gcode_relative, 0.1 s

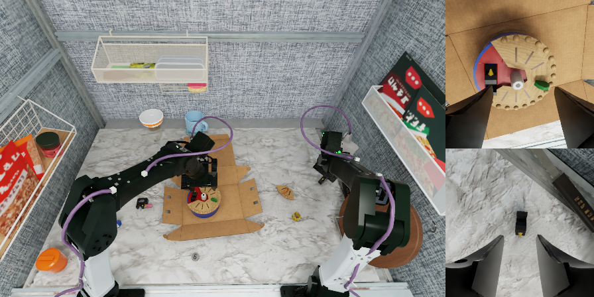R 415 -456 83, 43 -56 -71, -79 -61 0, 40. L 336 36 110, 33 -20 -92, -6 -98 19, 76. Camera -76 -17 806, 65 -2 -76, -2 -100 1

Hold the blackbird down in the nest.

T1 G91 G1 X0.0 Y0.0 Z0.0 A0.0 B0.0 C0.0 S40.0
T2 G91 G1 X0.0 Y0.1 Z-4.4 A-0.1 B-0.1 C-0.3 S76.4
